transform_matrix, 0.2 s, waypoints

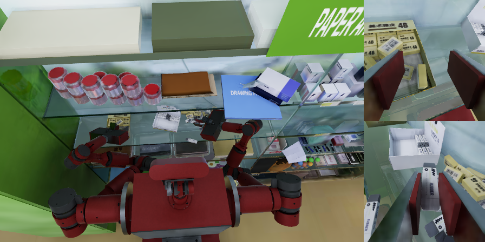R 439 -116 74, 48 72 -49, 85 -51 9, 16. L 420 278 86, 72 -33 -62, -28 -94 17, 45. Camera -160 4 1051, 53 -3 -85, -6 -100 0
right matrix: 0.187 0.855 0.484 0.439 0.467 -0.511 0.722 -0.116 0.864 0.091 -0.495 0.074; gripper: 0.016
left matrix: 0.639 -0.283 0.715 0.420 -0.053 -0.944 -0.326 0.278 0.767 0.170 -0.618 0.086; gripper: 0.045

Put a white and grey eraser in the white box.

right matrix: 0.235 0.854 0.464 0.454 0.459 -0.519 0.722 -0.064 0.857 0.043 -0.513 0.077; gripper: 0.001
left matrix: 0.639 -0.283 0.715 0.421 -0.053 -0.944 -0.326 0.278 0.767 0.171 -0.618 0.086
